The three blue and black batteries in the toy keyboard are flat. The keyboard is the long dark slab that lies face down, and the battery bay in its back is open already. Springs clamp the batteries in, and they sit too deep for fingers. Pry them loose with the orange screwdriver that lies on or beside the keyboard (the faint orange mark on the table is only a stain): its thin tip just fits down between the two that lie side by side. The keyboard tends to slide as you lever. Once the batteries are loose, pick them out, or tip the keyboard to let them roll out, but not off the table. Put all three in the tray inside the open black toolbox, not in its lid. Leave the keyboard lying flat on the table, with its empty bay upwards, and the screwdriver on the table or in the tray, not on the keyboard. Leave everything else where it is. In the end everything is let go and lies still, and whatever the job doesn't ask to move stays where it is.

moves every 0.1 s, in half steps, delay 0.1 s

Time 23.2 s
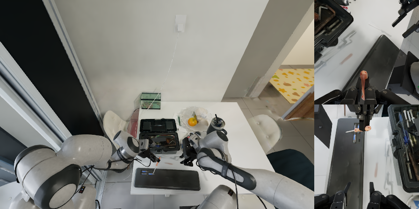C547 R538744347453588501505501600036e614640244 L501750349569572491542450425010e413619285

R426522493 L473486470505516474490
R424526496 L471488471509518473490
R417532492 L464490475511520472490
R432524494 L470490475508516475490
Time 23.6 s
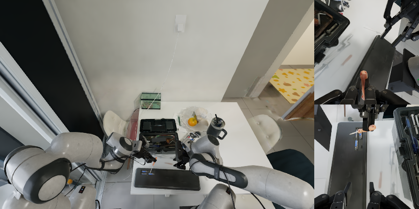C547 R528749344453588502505501600036e614637253 L496749349575566490531452418010e404620287

R430526494501498502500 L471490477509514473490e432514510
R426528495 L470490475511514472490e430516511
R414534488e514504629 L468490474512516470490
R425524490e506502606 L478490473509514473490
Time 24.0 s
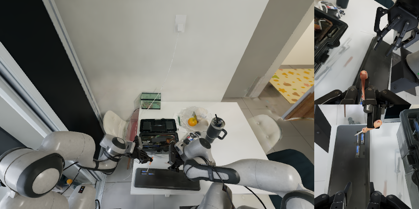C547 R519754342453588501505501600036e613634266 L490749349581559491522456413010e397622288

R422528488 L478490473509514473490
R423534490 L476490473513514472490
R419544491504498501500 L472492474514514469490
R434540493 L481492474510512475490
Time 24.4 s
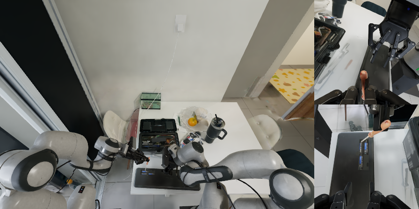C547 R508759339451587501505502600036e611633282 L484748349586550491513462408010e390624290

R441542495 L491498474509512473490
R446540500504498499500 L505504472510510475490
R447536504 L511508472510510475490
R450530505 L513506474508510477490
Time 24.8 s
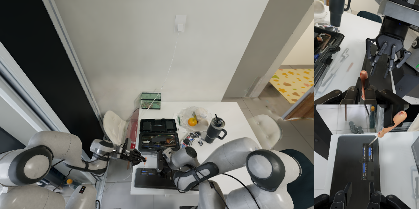C547 R500766336451587501505502600036e598629296 L480749349590542492506469405010e383627293

R454524506 L514502475507508479490
R460516507 L513500480503506482490
R464512506 L514500484503506482490
R468510503 L514504484504506484490
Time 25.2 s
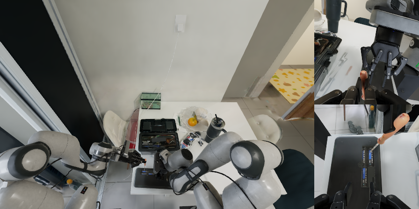C547 R496771336451587502506501600036e588628305 L480751348593536492502474404010e377631297

R467510501 L515506486504506484490
R466510499 L515506486504506484490
R466512497501496504500 L515506488506506484490
R470510496501494504500 L515506488504506484490
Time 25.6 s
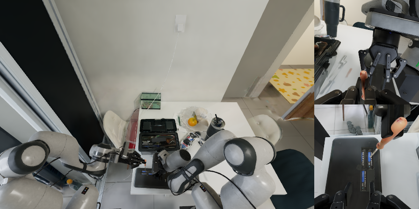C547 R494772337451587503507500600036e584629309 L480753348595531492499478402010e373635300

R474506495501494502500 L515502488501504487490
R478502496501494502500 L515500488498504492490
R481500497501494502500 L515498488498504494490
R481500497501494502500 L515498486
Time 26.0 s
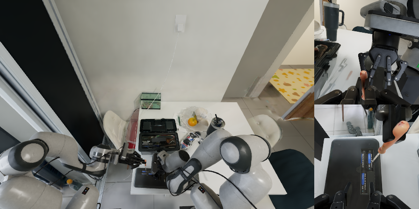C547 R493773337451587503507500600036e581629311 L480753348596527493498480402010e369639302

R482500495501494502500 L512498484
R482500495 L512498484
R486498495 L510498485
R491500498 L507498488
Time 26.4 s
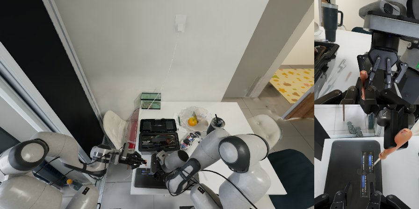C547 R491774336451587503505499600036e580629311 L481753347596526492497480402010e368640303

R496500499 L502498493
L501498496
L499498496
R497498497 L499498496
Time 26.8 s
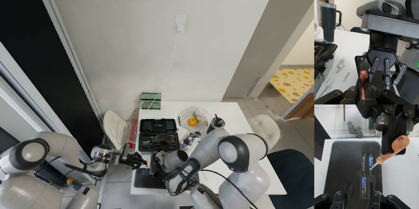C547 R491774337451587503504499600036e580629312 L482754346596526491496480402010e369640304

L499496496
hold
hold
hold
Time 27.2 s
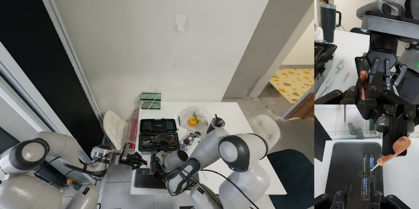C547 R490774336450587502504500600036e580630312 L482753346596525491496480402010e368640304

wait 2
L497504497
L495508495
L492510494
L492512494
L495510495
